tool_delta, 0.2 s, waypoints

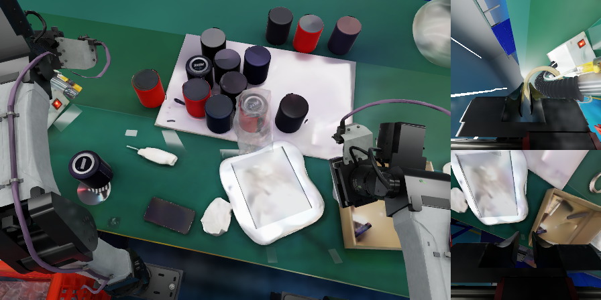R 260 633 171, -12 91 39, 96 0 28, 29. L -432 482 456, -38 52 76, -7 81 -59, 11. Camera 797, 0 92 39, 100 0 0

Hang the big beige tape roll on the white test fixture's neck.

R500500500499500501499 L498502507497499501489
